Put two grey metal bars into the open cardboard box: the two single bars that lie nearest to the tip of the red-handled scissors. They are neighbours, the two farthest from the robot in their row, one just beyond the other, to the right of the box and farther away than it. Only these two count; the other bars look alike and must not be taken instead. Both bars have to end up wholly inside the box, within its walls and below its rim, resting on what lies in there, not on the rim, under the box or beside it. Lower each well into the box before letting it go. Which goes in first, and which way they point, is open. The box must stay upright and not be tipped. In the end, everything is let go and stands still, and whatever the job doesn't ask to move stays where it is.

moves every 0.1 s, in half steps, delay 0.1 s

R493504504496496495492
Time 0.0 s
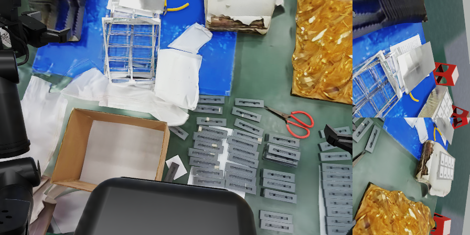C577 R616659286481559579597498525107e583648178 L410663364542558570586499449107e404644247

R486510509495494489492
R470522518487486479485
R457532524480478471489
R448536529477472467485
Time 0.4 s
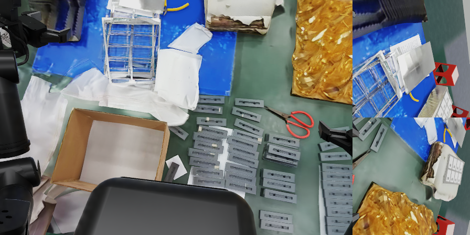C577 R613661289483566573594489531094e587646178 L410663364542558570586499449107e404644247

R446538529477470467490
R446540529476468470485
R447540531476468470490
R449540533476468472485
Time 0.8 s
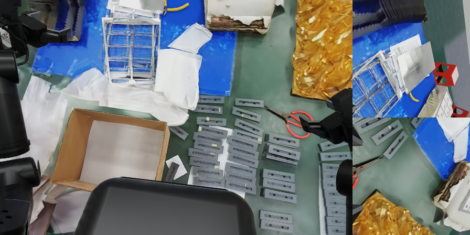C577 R603669295486580558581476553078e601638184 L410663364542558570586499449107e404644247

R449540531477466474490
R453542531475464474485
R453544531476464476490
R456542533476466478485
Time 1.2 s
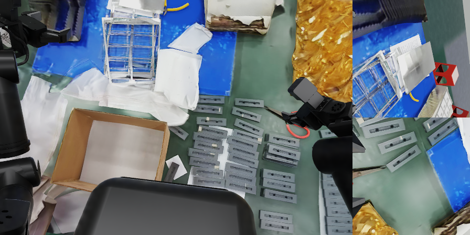C577 R593678301490591540561474575061e611630200 L410663364542558570586499449107e404644247

R452544534475464481490
R453546538476464482485
R453548538476464484490
R454552535477464488494
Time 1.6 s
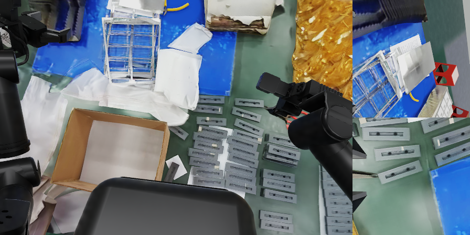C577 R584687306494597522540482590047e612627216 L410663364542558570586499449107e404644247

R458556532478466490500
R467550527481474491500
R471544522486478494500
R482530516491486497500
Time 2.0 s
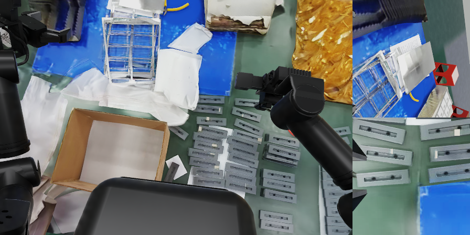C577 R575700312499600504515496599042e604629232 L410663364542558570586499449107e404644247

R490520507493492498500
R495506506
hold
hold
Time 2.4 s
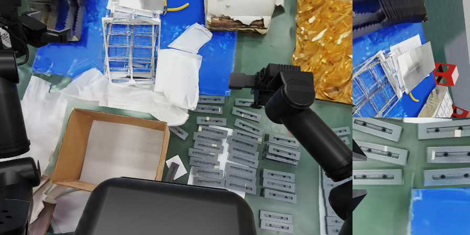C577 R573703313500600500510500600042e600630236 L410663364542558570586499449107e404644247

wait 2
R504512501
R509526501
R510544499
R506556498
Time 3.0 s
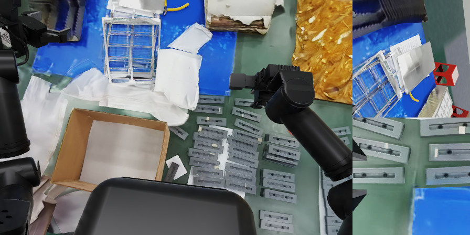C577 R574707314500600501509499600042e600631236 L410663364542558570586499449107e404644247

R503554497
R501544496
R499530496
R499520496
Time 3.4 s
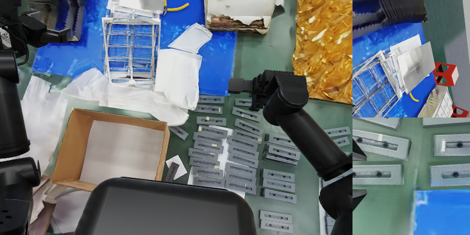C577 R575715314500600501509499600042e597633236 L410663364542558570586499449107e404644247

R497510499500500500472
R499504498500500500472
R500502500500500500481
R500502500500500500487
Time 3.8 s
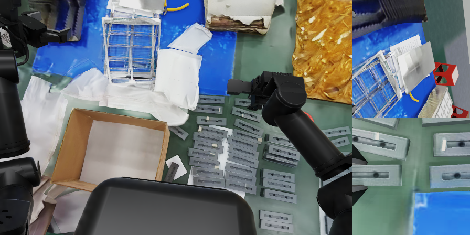C577 R575717314500600500509500600028e596634236 L410663364542558570586499449107e404644247

R500502500500500500487
R500502500500500500487
R497484499
R495464497
R481424491500496500490
R467394487501492502490
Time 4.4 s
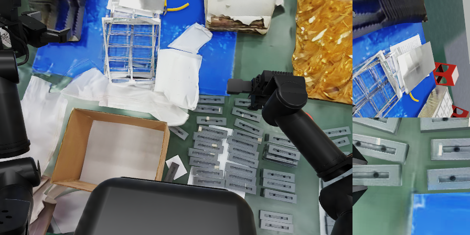C577 R574713312500600499509501600028e597633236 L410663364542558570586499449107e404644247

R447380485502488506490
R437382478502486506490
R426388473502484506490
R422394472500482506490
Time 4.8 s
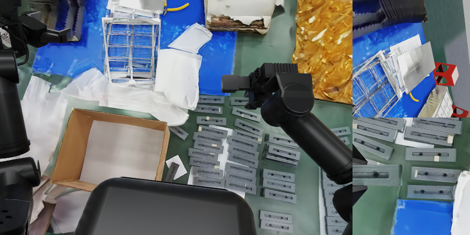C577 R562690307497600498500502600028e602629235 L410663364542558570586499449107e404644247

R416400467500482506490e509460535
R412402467502482506490e506454544
R413406464502480506490
R407412464500478508490
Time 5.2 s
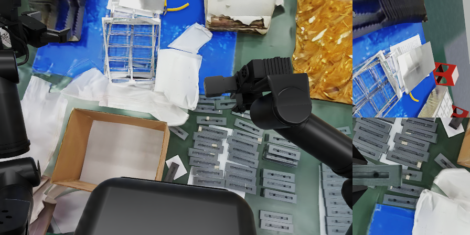C577 R548674301493600496490503599028e603623240 L410663364542558570586499449107e404644247

R402418462500478508490
R400420462502478508490e474438571
R397426459502478508490
R397432459504476507490
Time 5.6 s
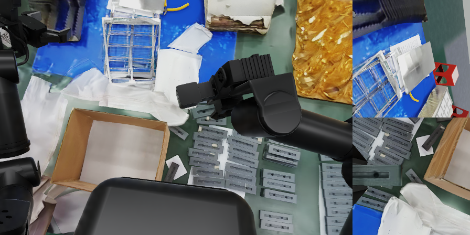C577 R525656291487599494474503596028e598615252 L410663364542558570586499449107e404644247

R391444452500476508490
R391450452500476508490
R388462449503476510490
R385472448503476510490e416476547
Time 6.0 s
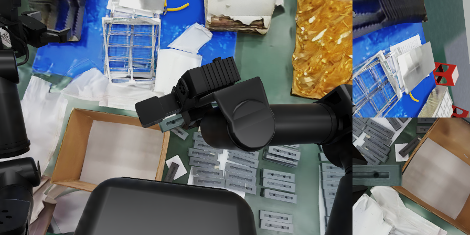C577 R503646282483598492459500591028e585609264 L410663364542558570586499449107e404644247

R385490446501474510490e412484540
R386500450503474510490
R392524450501478510490
R394540449501478510490
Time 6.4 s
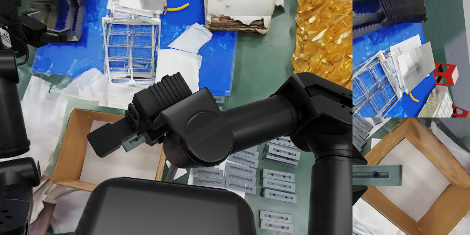C577 R480645272477597490444495583028e568608271 L410663364542558570586499449107e404644247

R417550457500482508490e441522500
R437550465500486506490e457516497
R463534482501492502490
R477524486
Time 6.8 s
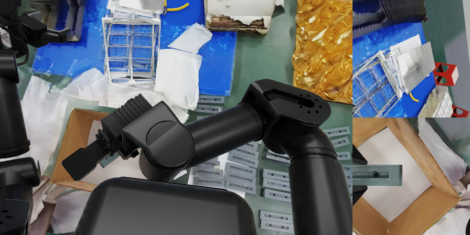C577 R464654265473596488435491576028e556613271 L410663364542558570586499449107e404644247

R489510493
R497504497
hold
hold
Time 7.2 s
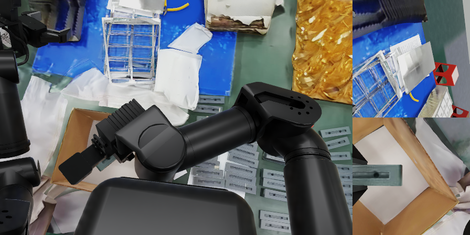C577 R462656263473596487434491575028e554615270 L410663364542558570586499449107e404644247

R498512501
R498526501
R499560498502500499490
R497586499504502499490
R501604496503502495490
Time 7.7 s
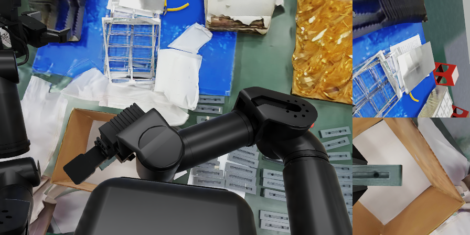C577 R461664264472596490435489575028e554619268 L410663364542558570586499449107e404644247

R498606494503502495490
R498606494
R498606494501502497490
R501600496
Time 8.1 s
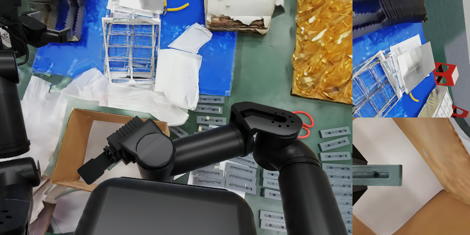C577 R460685264474596493436488576028e554627263 L410663364542558570586499449107e404644247

R502592493
R501574496e497540465
R501562497501502497490e496534468
R500542494
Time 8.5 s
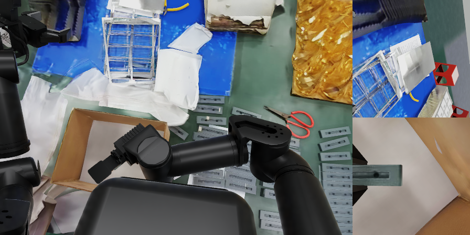C577 R460700264475597494436488576028e554634258 L410663364542558570586499449107e404644247

R499524496
R497510499500500500515
R499504498500500500515
R497500499500500500512
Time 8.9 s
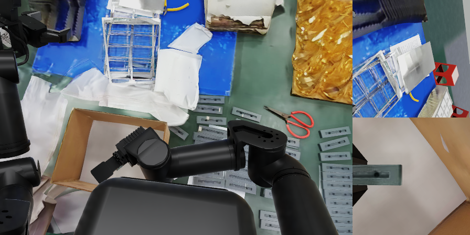C577 R460706263476597494436488576034e553637255 L410663364542558570586499449107e404644247

hold
hold
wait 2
R503482501498500501500
R504462501
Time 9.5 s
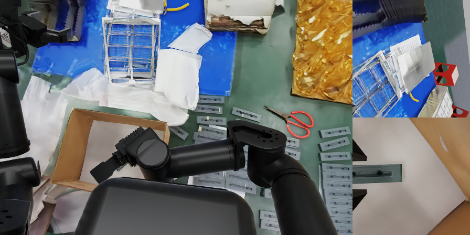C577 R460706263476597494436489576041e553636256 L410663364542558570586499449107e404644247

R508420506499498503500
R511388507497498503500
R518368517497500503500
R525364519496502501500
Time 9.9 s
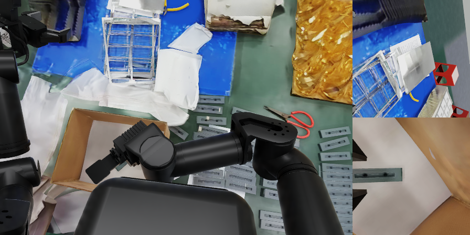C577 R462689263475596491436491576041e556631260 L410663364542558570586499449107e404644247

R543370524498508501500e530452530
R555378529499512498500e538448528
R577404532496518495500
R590422539498522494500
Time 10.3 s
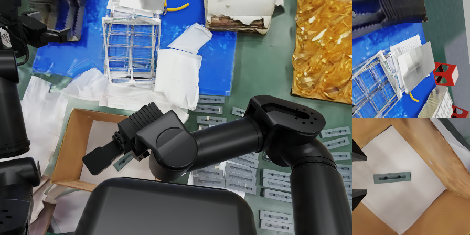C577 R472665267476596489441495581041e563622266 L410663364542558570586499449107e404644247

R604454543498528492500
R609472541497528490500
R613496540497530490500e588460485
R611508541499530490500e585464478
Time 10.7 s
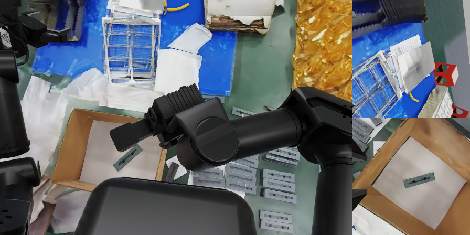C577 R493657275480597490457500590041e578614266 L410663364542558570586499449107e404644247

R612520543501530489500
R611532539499530490500
R608544537499530490500
R606548536499528490500
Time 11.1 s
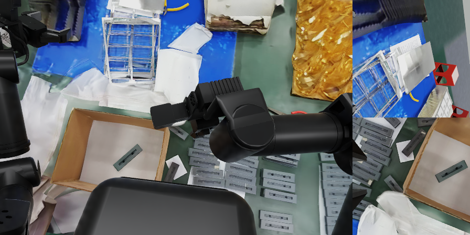C577 R516662283485599494478503597041e593610259 L410663364542558570586499449107e404644247

R605554534499528490500
R603558535501528491500
R600564532500528492500
R599568530500528492500
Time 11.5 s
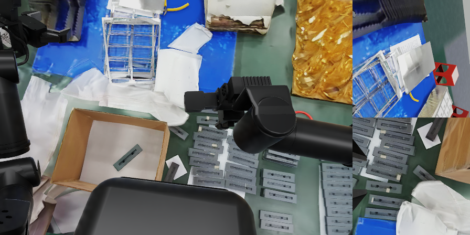C577 R536673290491600497497503600041e603612249 L410663364542558570586499449107e404644247

R597574530500528492500
R597576528500526494500
R592578526500526494500
R587580525500526494500
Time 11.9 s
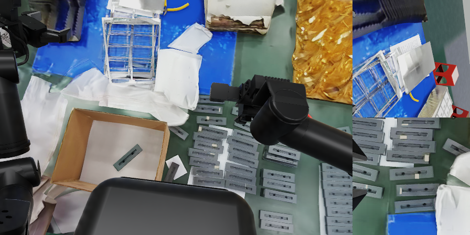C577 R556688297496600499516501599041e608616240 L410663364542558570586499449107e404644247

R569572520501520496500
R557560516499516496500
R536542508499510498500
R521526506
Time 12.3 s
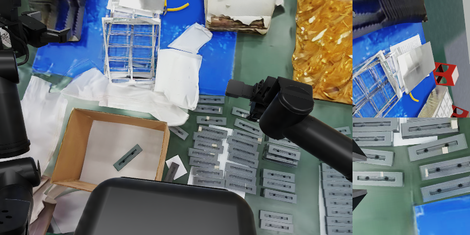C577 R570701301500600500529500596041e608620236 L410663364542558570586499449107e404644247

R507512502
R503504501
hold
hold
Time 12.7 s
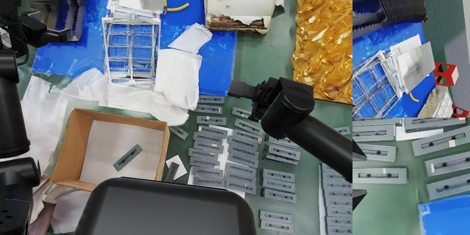C577 R572703302500600500530500595041e607621236 L410663364542558570586499449107e404644247

R497512503500502500500
R495524506
R494542502500502500500
R496554501
R497552497
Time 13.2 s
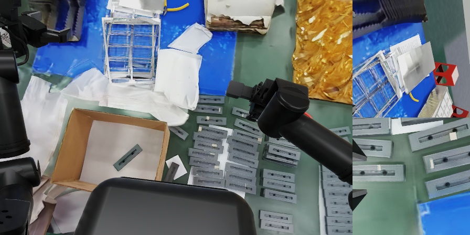C577 R571709303500600501531499595041e605624236 L410663364542558570586499449107e404644247

R499542496
R499528498
R497518499
R498508501500502500473
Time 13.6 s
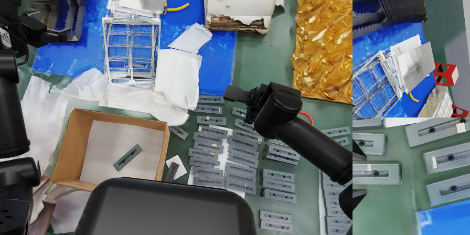C577 R571717302500600500531500595041e603627236 L410663364542558570586499449107e404644247

R498502501500502500473
R500500500500500500481
R500500500500500500487
R500500500500500500487
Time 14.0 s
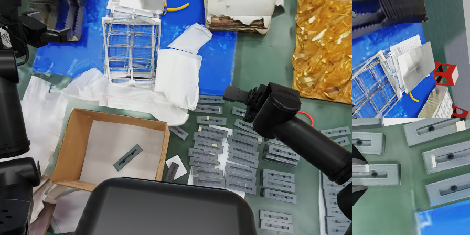C577 R571718302500600500532499595028e602628236 L410663364542558570586499449107e404644247

R500500500500500500487
R498482501
R497464499
R482428495499494503490
R465400490499488503490
R448390487499482503490
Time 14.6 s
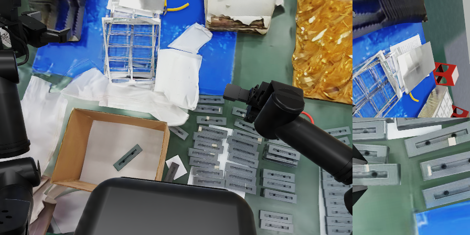C577 R568708300499600498530502595028e605624237 L410663364542558570586499449107e404644247

R438394482497478503490
R428402478497476503490
R426406477499476504490
R418414473497474505490e489476533
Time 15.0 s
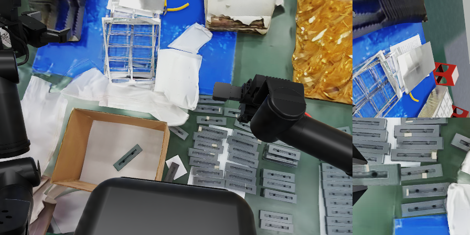C577 R555688295497600495516506599028e607616242 L410663364542558570586499449107e404644247

R416418472497472505490
R410426467496472508490
R411428469496472508490
R410434467496470508490
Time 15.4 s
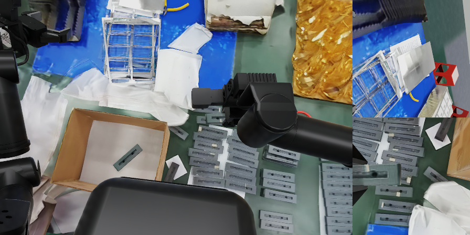C577 R538673289494599490497510599028e603612250 L410663364542558570586499449107e404644247

R408436466498470507490
R405442463498470507490e451464557
R403446463497470509490e445462557
R404448467499470509490
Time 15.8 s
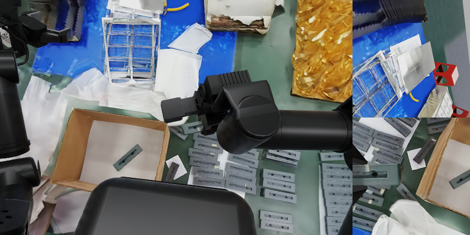C577 R519661280491598484476513596028e594607260 L410663364542558570586499449107e404644247

R403452465499470511490
R399462458497468511490
R399468458495468512490
R397478459495468512490e422488533
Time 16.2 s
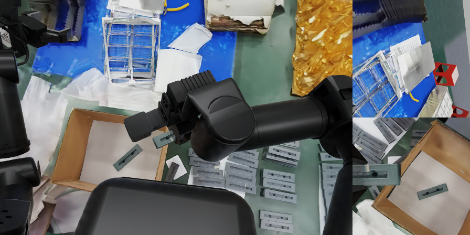C577 R499653273488597480455512588028e580604268 L410663364542558570586499449107e404644247

R396486457497470511490e421488529
R400496462499470511490
R401508460497470511490
R420518464497476509490
